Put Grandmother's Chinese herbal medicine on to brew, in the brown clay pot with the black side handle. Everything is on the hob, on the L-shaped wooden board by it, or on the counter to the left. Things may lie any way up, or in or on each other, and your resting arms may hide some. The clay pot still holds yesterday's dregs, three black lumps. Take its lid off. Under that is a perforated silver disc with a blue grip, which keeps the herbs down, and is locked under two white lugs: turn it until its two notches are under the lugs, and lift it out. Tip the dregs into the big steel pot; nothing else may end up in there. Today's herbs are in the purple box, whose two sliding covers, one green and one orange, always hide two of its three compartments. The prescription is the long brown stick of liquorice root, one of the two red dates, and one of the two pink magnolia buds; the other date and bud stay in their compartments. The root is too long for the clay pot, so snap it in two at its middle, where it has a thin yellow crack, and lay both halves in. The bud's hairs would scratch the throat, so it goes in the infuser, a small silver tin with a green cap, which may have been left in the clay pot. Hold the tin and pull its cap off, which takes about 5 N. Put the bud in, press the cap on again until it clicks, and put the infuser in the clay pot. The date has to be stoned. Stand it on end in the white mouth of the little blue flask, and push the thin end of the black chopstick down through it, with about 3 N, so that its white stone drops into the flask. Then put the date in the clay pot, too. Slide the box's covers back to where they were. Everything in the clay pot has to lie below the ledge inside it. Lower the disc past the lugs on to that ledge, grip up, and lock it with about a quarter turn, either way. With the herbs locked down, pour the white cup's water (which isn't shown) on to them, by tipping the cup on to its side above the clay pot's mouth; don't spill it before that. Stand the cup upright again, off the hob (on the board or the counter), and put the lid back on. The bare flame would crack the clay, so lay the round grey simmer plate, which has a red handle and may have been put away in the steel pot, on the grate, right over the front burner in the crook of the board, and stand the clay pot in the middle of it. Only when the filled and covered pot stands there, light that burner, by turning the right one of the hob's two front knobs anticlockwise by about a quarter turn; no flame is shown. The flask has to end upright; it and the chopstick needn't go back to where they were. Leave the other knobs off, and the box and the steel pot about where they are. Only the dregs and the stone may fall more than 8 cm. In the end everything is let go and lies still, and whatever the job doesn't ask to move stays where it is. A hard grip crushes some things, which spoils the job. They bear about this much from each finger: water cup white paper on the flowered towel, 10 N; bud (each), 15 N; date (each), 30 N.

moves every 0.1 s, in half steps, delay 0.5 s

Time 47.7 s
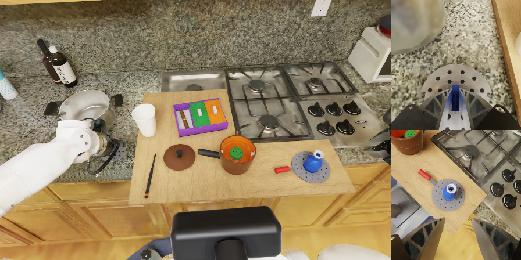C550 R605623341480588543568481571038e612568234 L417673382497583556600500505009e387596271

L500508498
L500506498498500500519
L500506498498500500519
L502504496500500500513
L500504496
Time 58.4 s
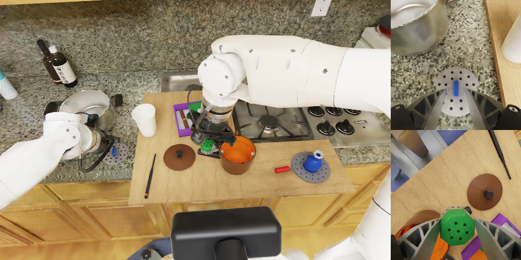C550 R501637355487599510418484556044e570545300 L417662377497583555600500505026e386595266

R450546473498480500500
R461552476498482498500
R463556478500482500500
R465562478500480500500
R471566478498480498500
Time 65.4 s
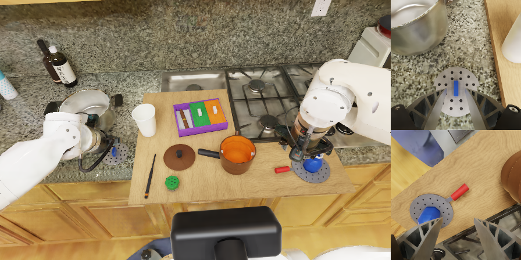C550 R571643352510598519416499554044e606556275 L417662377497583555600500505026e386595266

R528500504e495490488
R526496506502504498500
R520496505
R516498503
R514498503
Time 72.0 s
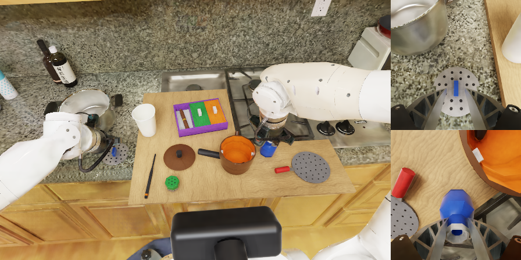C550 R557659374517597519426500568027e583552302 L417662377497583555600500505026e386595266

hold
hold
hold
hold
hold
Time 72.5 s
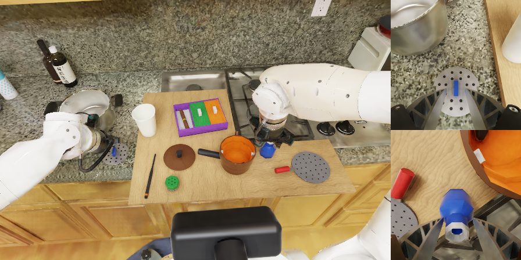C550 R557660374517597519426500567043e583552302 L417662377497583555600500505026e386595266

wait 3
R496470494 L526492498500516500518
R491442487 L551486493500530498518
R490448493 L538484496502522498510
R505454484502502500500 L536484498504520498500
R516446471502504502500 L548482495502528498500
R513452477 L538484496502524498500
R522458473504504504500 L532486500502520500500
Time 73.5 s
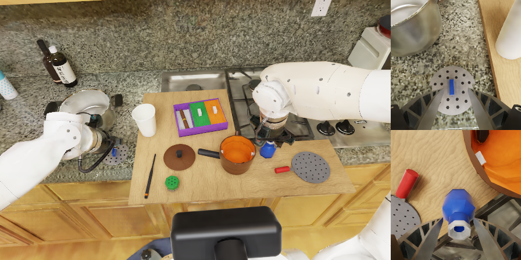C550 R557656373518597518426501567043e583551301 L420662377502584555600500497038e386595266

R534458462504504504500 L536486496502522500500
R539454458504506506500 L542484496502526498500
R522470475502504504500 L524488499502514498500
R524474473504504504500 L522488499502514500500
R536472460504504504500 L536486498502522500500
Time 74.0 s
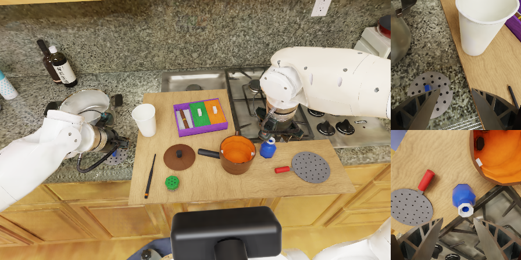C550 R558644368517597520427499569043e587547292 L431658375515583554597498475043e386595265

R543464454504506506500 L542484498502524498500
R524476473504504504500 L522490499502514500500
R524480473504504504500e515502449 L522490499502514500500e504480506
R539478458504504504500e518506431 L536486496502522498500e505474510
R543468454506504504500 L538488494502524500500
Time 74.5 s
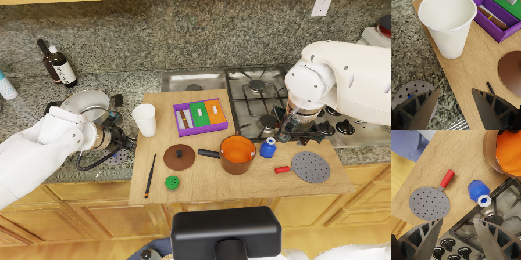C550 R567636359515597521430496572043e596547279 L440656374526582551591497458043e386594266

R524478471504502502500 L520494499500514500500
R504490494 L532492498500520500500
Re481480485 L552488495502532498500
Re475476484 L565490492502538498500
R504496500 L561498492502538500500
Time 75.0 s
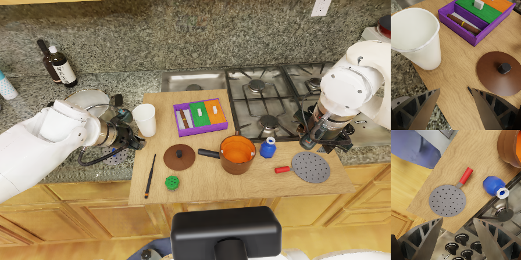C550 R578629348513597522434492575043e602549265 L450653373537581546580497440043e388590269

L561506490502538500500
L561510490500536498500e525468546
Re479482489 L563512490500536500500e531470550
Re475478486 L561510492502538500500
R504498498 L565508492502538498500
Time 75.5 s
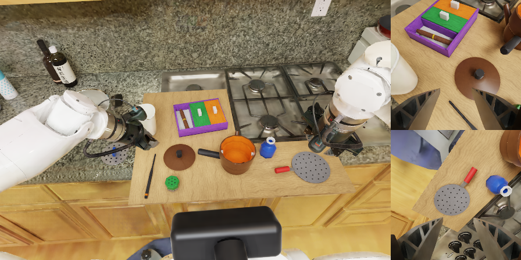C550 R578628347512597523434491575043e602548259 L462650372549579537563497422043e390585275

L562510494500538500500
L558508493502534500500
L548506495502528500500
Re484488493 L540504494500524500500
Re484486493 L522502499500512500500
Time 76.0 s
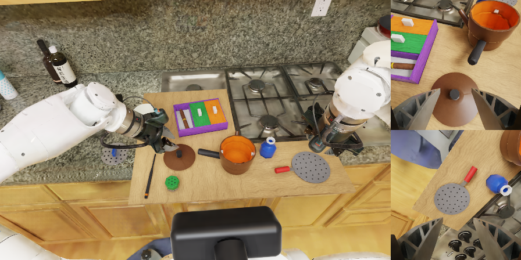C550 R578628347513596523434491575043e600546258 L481651369561577517528498404043e398579288

L518502499500510498500
L520502499502512498500
L520504499502512500500
L516502497500510500500
L514502499500508500500
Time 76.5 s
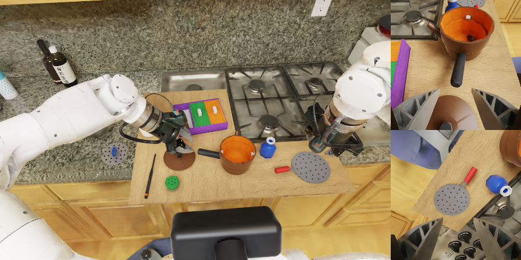C550 R578628347512597523434491575043e599546258 L492652367563577503506499400043e406577298

L514500499500506500500
L514500499500508500500
Re490492495 L514500499500508498500
Re490492495 L510502501
L504502500
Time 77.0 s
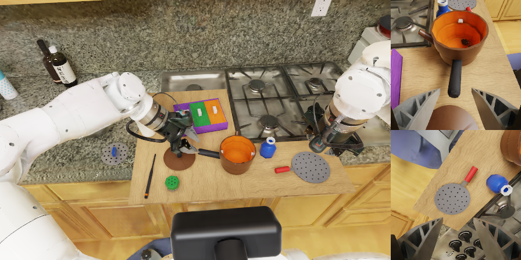C550 R579628347513597523434491575043e598545257 L496653366564577497496500400043e409577302

hold
hold
hold
L518516501500502500500
L534532504500504500500
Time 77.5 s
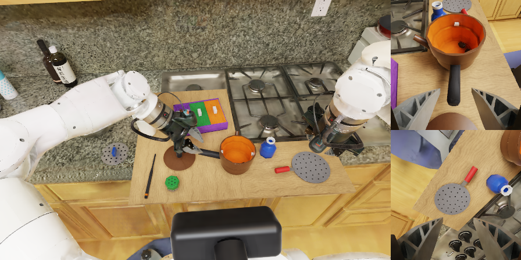C550 R578628347513597523434491575043e596544257 L499653366564576494491500400043e412578305

L536540500
L530534500
L520522497
L516518497
L516518497
L514516497
L512512497
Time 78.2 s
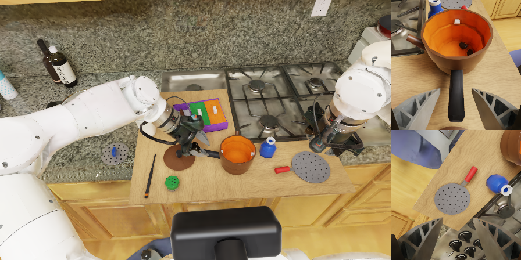C550 R578628347513597523434491575043e596544257 L505659367564577493490500401043e415580308

L510510499
L510510499
L510510499
L510510499
L508508498
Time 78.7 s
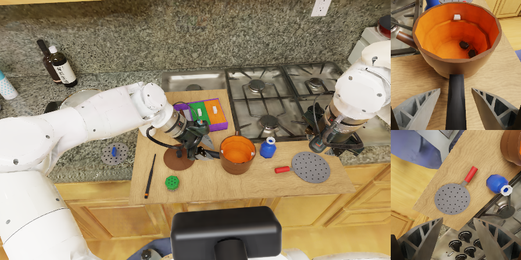C550 R578628347513597523434491575043e596544257 L509664366564577493490500401043e417582311

L504504498
hold
L500500500500500500460
L500500500500500500460
L500500500500500500472
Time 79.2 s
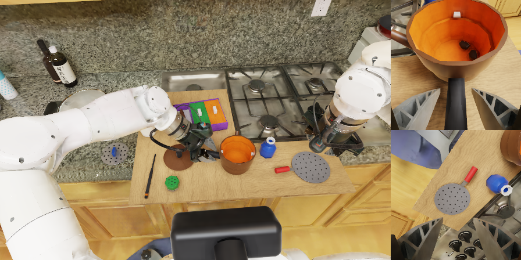C550 R578628347513597523434491575043e596544257 L511666366564577493490500401043e418583312

L500500500500500500480
L500500500500500500480
L500500500500500500480
hold
hold
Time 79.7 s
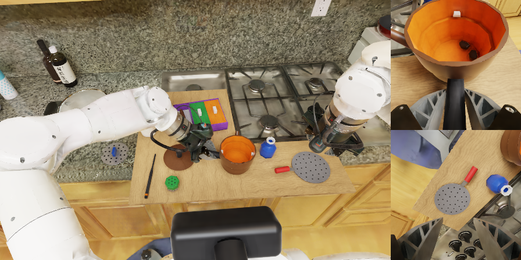C550 R578628347513597523434491575043e596544257 L511667366564577493490500401021e418582311

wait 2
L498466502
L494432502502498500490
L469408514506490500490
L443410519508484500490
L424414524510478501490
L418416523510476501490
L416416523510476503490
L416416523510478503490
L425436522508480500490
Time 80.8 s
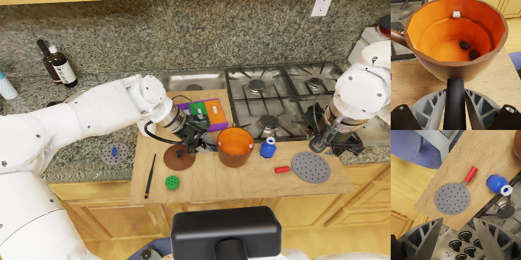C550 R578628347513597523434491575043e596544257 L506655367563577497494501400021e415578307

L431458520506482500490
L435470516506484502490
L433480518506484502490
L429490518506486502490
L427498518504484502490
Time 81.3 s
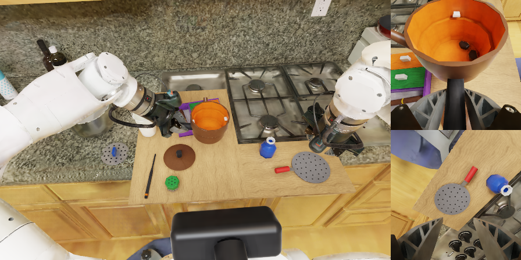C550 R578628347513597523434491575043e596544257 L486635373561578516515509401021e403572292

L451494515504488502490
L451494515504490502490
L439496516504488502490
L425496522506484502490
L449496513504488502490
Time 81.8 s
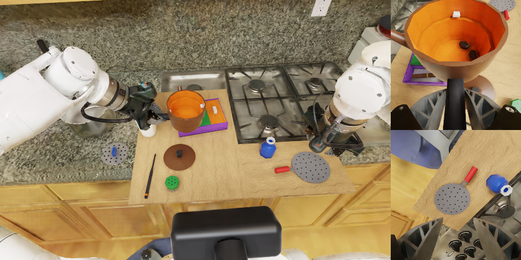C550 R578628347513597523434491575043e596544257 L468630377556578528528514405021e398573284

L449494513504488502490
L439496518504488502490
L425496522504484502490
L449496513504488502490
L451494513504488502490
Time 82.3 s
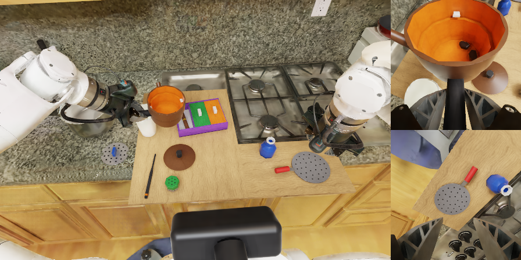C550 R578628347513597523434491575043e596544257 L454630381550579536538517409021e395576279

L439496516504488504490
L425496522504484504490
L449494513504490502490
L449494513504490502490
L437496516504486502490
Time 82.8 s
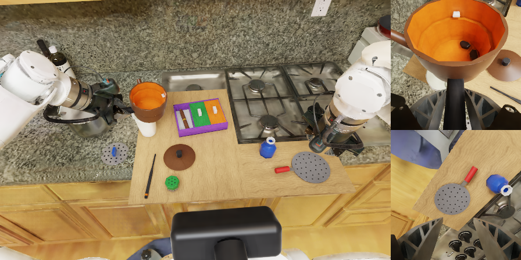C550 R578628347513597523434491575043e596544257 L440630385544579543547521414021e393578276

L425496520506484502490
L449496513504488502490
L449494515504488502490
L439494518504488504490
L425496520504484504490
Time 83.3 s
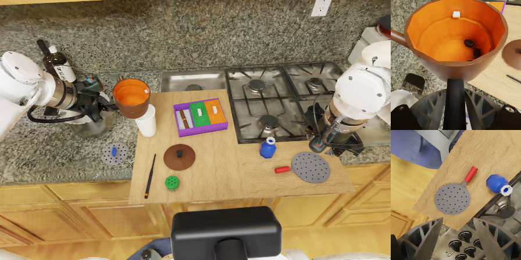C550 R578628347513597523434491575043e596544257 L423630389536579550556525421021e392579274

L449500513502490502490
L449500513502490504490
L437500516504486504490
L425500520504484504490
L449500511502490502490
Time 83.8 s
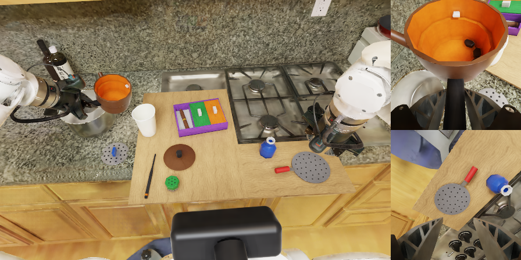C550 R578628347513597523434491575043e596544257 L410629393529578556563528428021e391580273

L449502513502488504490
L439504516502486506490
L427508518502484506490
L451506513502490504490
L451508513502490502490
